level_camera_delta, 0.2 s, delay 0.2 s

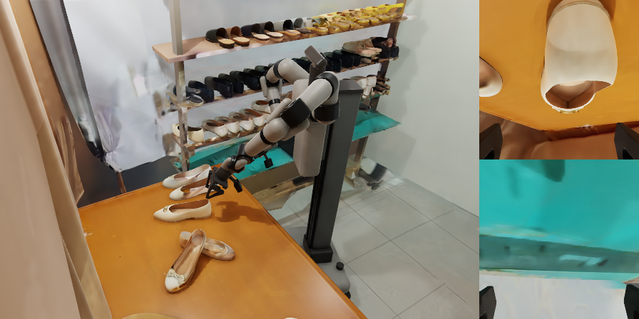R 62 1089 1618, -44 79 42, -69 0 -73, 79. L -130 941 1144, -61 79 -6, 10 -1 -100, 68. Camera 1191, 0 56 83, 100 0 0

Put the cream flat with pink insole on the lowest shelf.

R500500500500500500501 L502504490500500500501
